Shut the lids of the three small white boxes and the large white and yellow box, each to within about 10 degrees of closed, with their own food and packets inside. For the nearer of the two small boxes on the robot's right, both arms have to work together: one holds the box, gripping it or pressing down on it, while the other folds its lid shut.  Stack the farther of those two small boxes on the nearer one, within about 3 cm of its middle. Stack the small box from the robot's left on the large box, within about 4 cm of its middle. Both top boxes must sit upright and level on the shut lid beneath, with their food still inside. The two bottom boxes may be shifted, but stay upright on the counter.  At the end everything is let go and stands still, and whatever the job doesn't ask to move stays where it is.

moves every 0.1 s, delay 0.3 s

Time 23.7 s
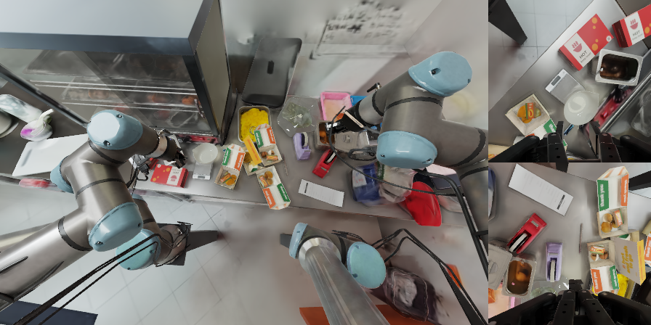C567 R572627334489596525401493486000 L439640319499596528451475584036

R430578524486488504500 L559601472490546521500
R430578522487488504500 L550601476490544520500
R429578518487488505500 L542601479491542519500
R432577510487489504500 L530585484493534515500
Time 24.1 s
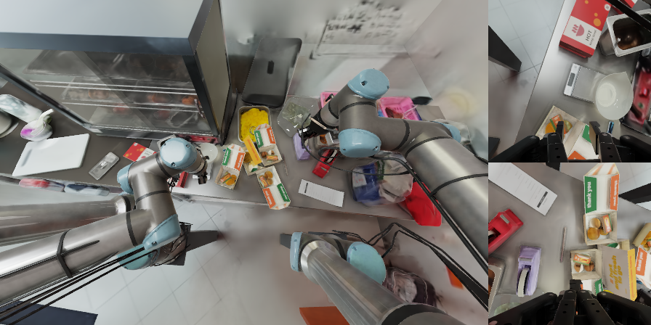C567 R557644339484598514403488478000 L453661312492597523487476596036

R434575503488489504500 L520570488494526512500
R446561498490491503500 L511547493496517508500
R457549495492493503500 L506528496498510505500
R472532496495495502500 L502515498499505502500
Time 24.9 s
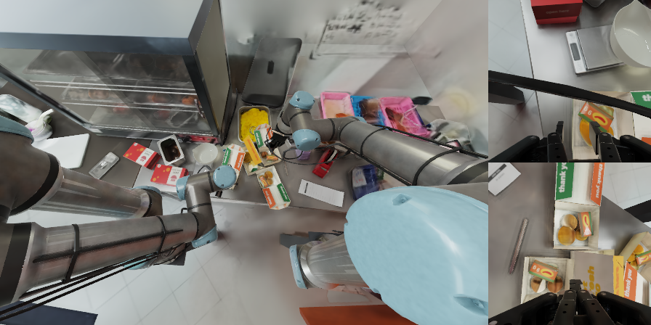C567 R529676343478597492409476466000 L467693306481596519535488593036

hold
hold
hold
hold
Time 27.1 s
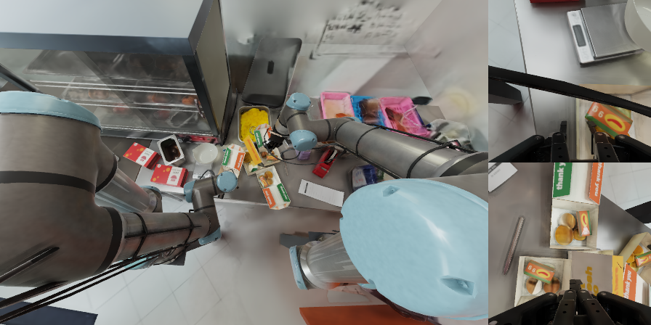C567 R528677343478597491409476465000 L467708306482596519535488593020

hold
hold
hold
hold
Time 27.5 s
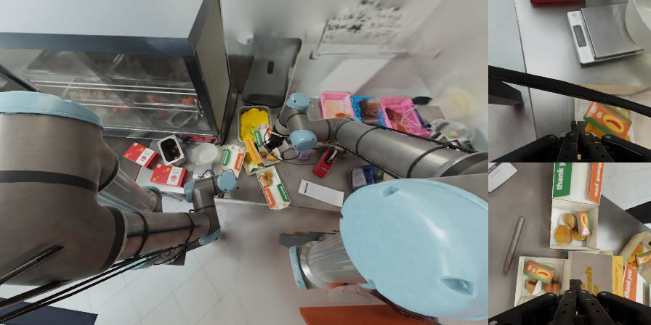C567 R528677343478597491409476465000 L466709307481596519535488593003

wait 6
L499499499500494500498
L498498499500488500498
R492508497 L496499498500481500498
R484517494 L495499497499476500498
R470524489 L495500497499476500498
R459529485 L496501498500477500498
R451531481 L497500498500484500498
R447531479 L498501499500489500498
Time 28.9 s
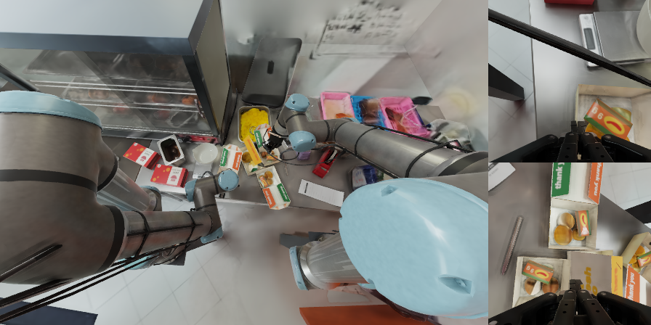C567 R527679343478597491409476465000 L466709306479596517522488597003

R449537479 L499500499500494500524
R452542480 L499500499500497500524
R461546484 L499486499499499500524
R469548487 L499471499499499500524
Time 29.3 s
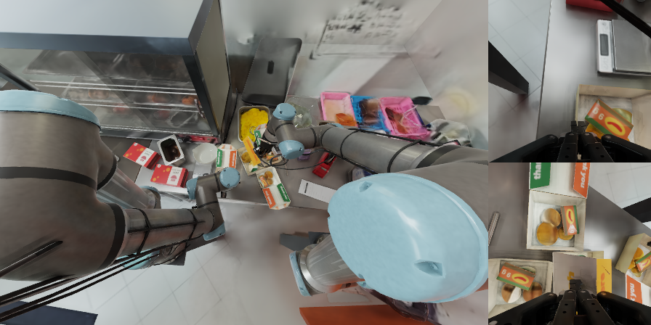C567 R516686339478597491409476465000 L465709306476596514507488599003

R478543491 L512457491503495492517
R485537493 L525448482506490485500
R491526496 L541452471510483476500
R495517497 L552460461513479469500
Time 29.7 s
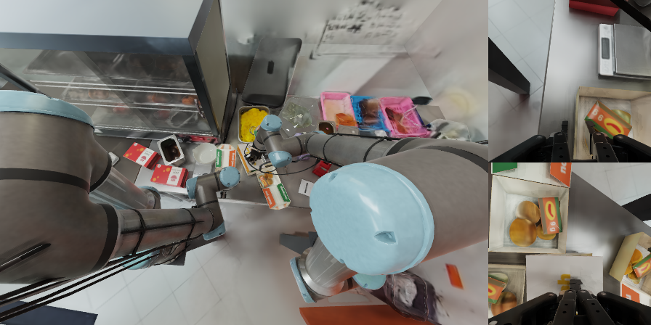C567 R506696335478597491409476465000 L464706306476596513505488599026

R502494499499500500536 L560468455515475464500
R507473500498500500536 L564474452516474461500
R529461497488499494536 L566480451516473460474
R548453495479498489536 L567483450516472459474
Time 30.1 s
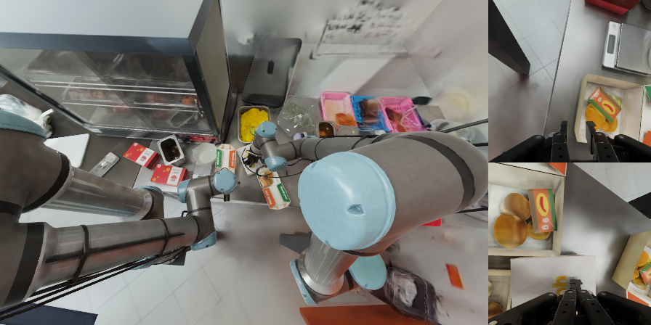C567 R503703334478597492409476465000 L473695300491598518491481598027

R567463490469497483524 L567489450516472459474
R578474486462496479510 L567493449516472458490
R584483483458495477500 L567498449516472458482
R586491482456495476500 L567502449516473458500
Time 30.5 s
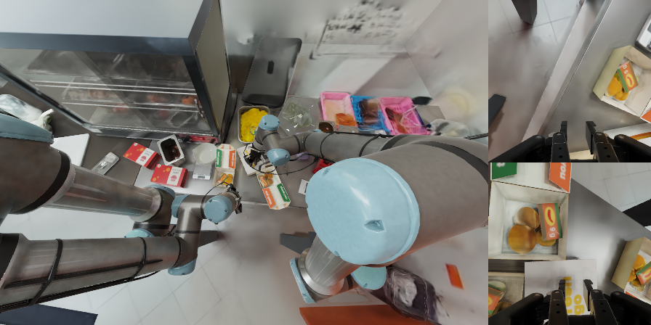C567 R509696333482597483409477467032 L489690288516593533462474589022

R573494484463496479500 L565504449516474458500
R560496487469496483500 L564506450516474459500
R540497492480498489500 L554505457513479465500
R524498496487498493500 L544505464511483472500
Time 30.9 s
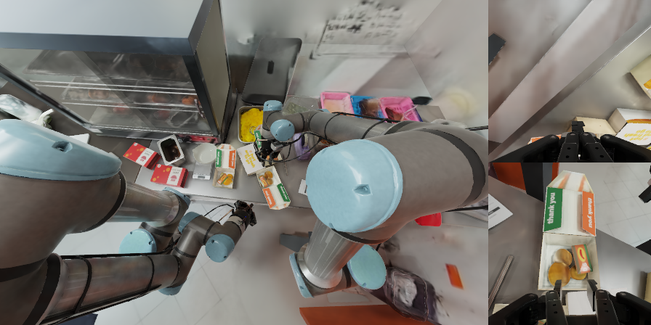C567 R528691329500587451406483470037 L505690276535578552435480573000

R513499498493499497500 L529503475507489481500
R506500500497500498500 L518502485504494488500
R503500500 L510501492502497494500
L505500496501499497500
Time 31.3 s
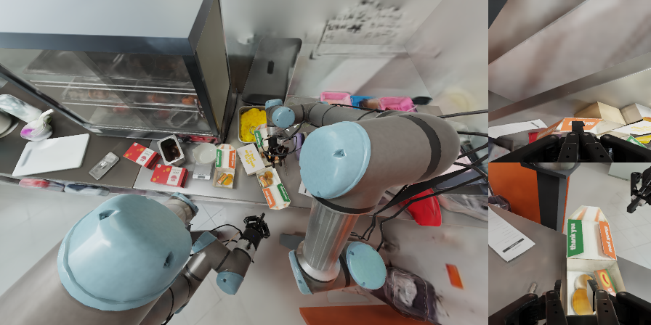C567 R540690327511575434405488471037 L519691265544558569417496556000

L503500498
hold
hold
hold
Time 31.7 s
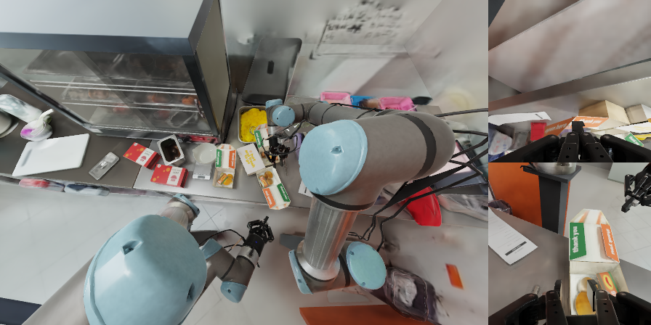C567 R541690327511574433405488471037 L521692263545554571416500554000

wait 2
R499510498
R499520496
R500531493
R500538491
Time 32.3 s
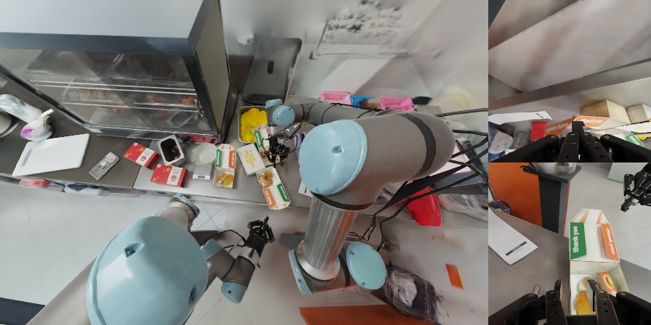C567 R541691327511574434405489471037 L522692263545554571416500554001

R500539491
R500537492
R500532493 L500517503
R500528494 L502533505
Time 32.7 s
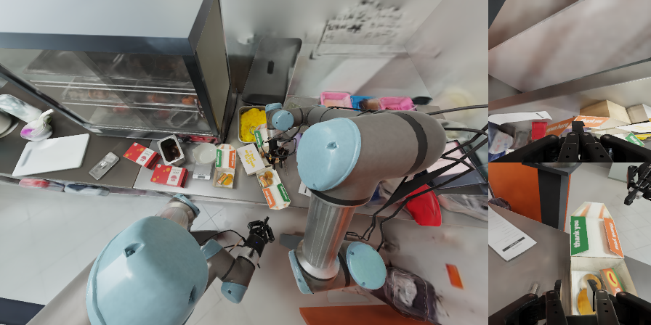C567 R541697326511574434405489471037 L522692263545554571416500554001

R500520495499499500464 L506553514
R500513496499499500464 L511566521
R500508497499499500464 L519557532
R500504498 L524544541
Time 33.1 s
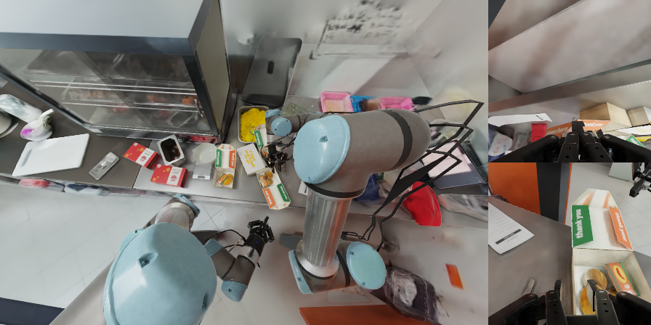C567 R541705324511574434405489471037 L522695263545554571416500554001

R500503498500500500476 L523516542
R500501499500500500490 L521492540
L513464535
L506443530
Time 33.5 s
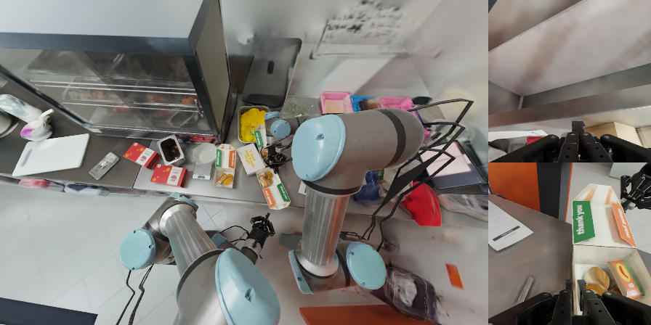C567 R541707324512574433405488471003 L527709271545554571416500554001

L498432534
L491428540
L484437552
L480446562
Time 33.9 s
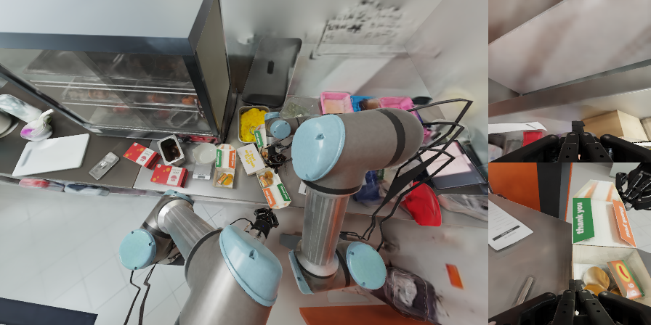C567 R541707324512574433405488471003 L530700279545554571416500554001

L477464571
L474479577
L475498575
L476513572
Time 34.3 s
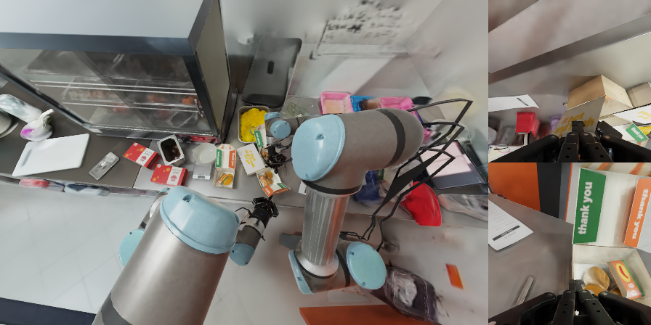C567 R541708324512574433405488471003 L527687290545554571416500554001

L480519558
L485521545
R500500499500500500534 L490517530
R500500499500500500534 L493513519
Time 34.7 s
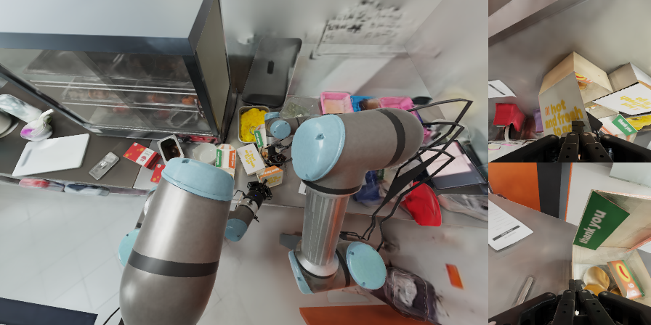C567 R541708324512574433405488471003 L521685310545554571416500554001

R498488510500500500534 L496510511
R496476521500500500534 L498508507
R498462543505501502522 L499507505
R501452562510503503508 L499506504
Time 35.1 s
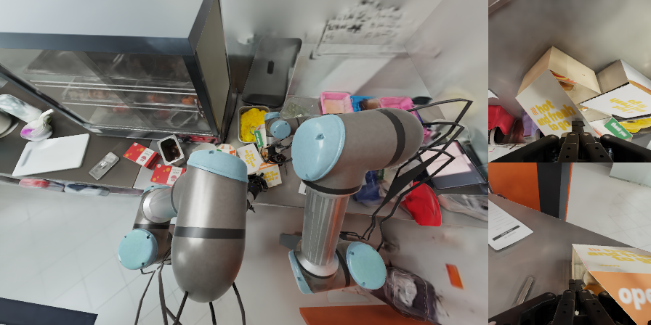C567 R541708323512574433405488471014 L519689317545554571416500554001

R511459577520505506500 L498509505
R520468586529507509500 L498513507
R522479577529507509500 L497522510
R522486565527507508500 L496530513
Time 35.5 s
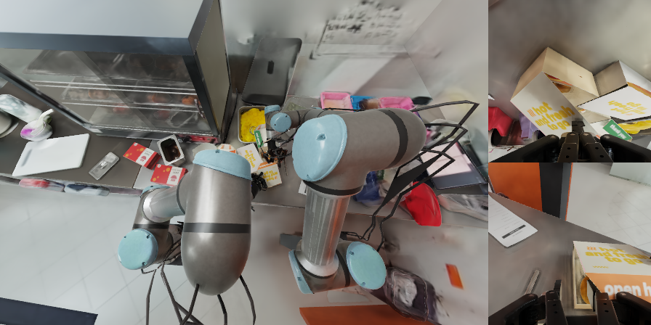C567 R540701332510576436405488471037 L518690318545554571416500554001

R516491543518505505500 L496532512
R510494527512503503500 L497532511
R506495514506502502500 L498524507
R503496507503501501500 L498517505
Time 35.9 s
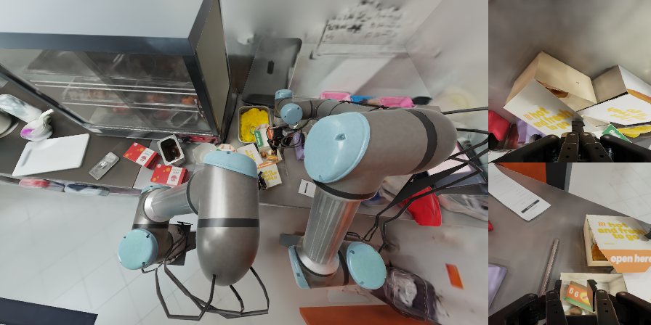C567 R545696350502589454404488474036 L518694320545554571416500554001

R501496504 L499510502
R501497502 L499506501
R500497502 L500504500
R500498501 L500503500
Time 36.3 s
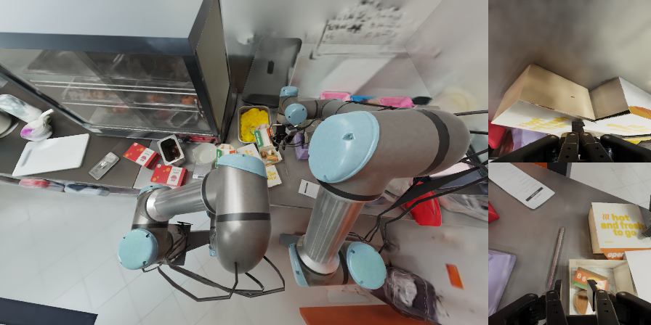C567 R547695355499592460404488475036 L517700322546554571416500554001

L500503500
L500503500
L499503500
L499503500
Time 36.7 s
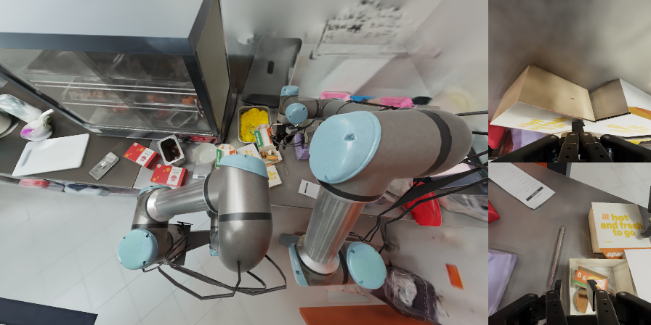C567 R547694355499592461404488475036 L517701323546554571416500554001

L499503500
L499503500
L499503500
L500503500
L500503500
R500513500 L495490499498503505500
R500526499 L491477497496506510500
R500536499 L480464493493512518536
R500541497 L470455489490518525536
R500540496 L459463485488522531536
R500537496 L450473482486525534536
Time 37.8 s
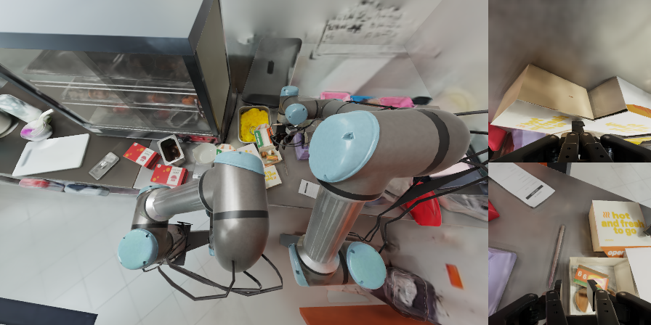C567 R547696355499592461404488475036 L516699322545556569417498556001

R500527497500500500464 L443484479486526536527
R500518497500500500464 L440492478485527536512
R500511498500500500464 L438496477485527537500
R500506498 L438498477485528537500
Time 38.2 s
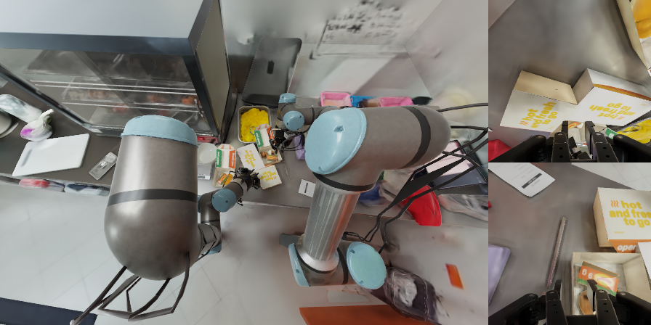C567 R547706355499592461404488475036 L509689320540572556430485570031

R501489499500500500476 L438499477485528537500
R502474499500500500490 L439498477485528536500
R502453497 L439498478485527536500
R503435497 L439498478484527536500
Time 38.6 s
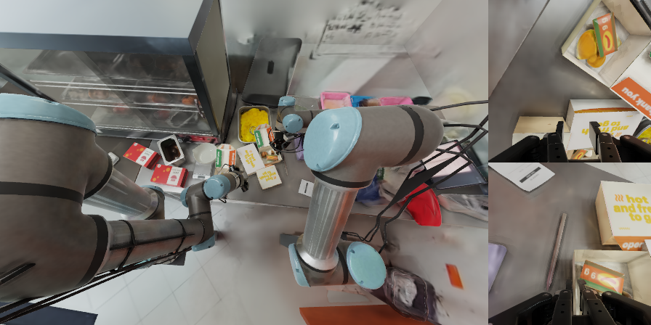C567 R547709355499592461404488475007 L494688315526588539454475585036

R500438478500499500500 L441505479485526536500
R496447458 L443513480485526535500
R493464438500497500498 L454517484488522529500
R489478422500497500498 L464519487490517523500
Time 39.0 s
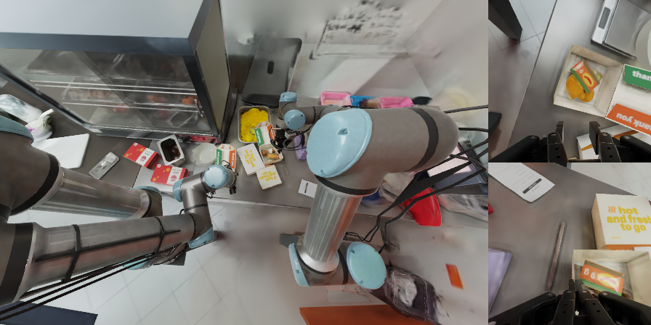C567 R547698353499592461404488475003 L477689309501597523486478596036

R488489416500497500498 L476515492494512516500
R487496413501497500498 L486510495496507510500
R489504429 L493506498498504505500
R492511445 L497503499499502503500
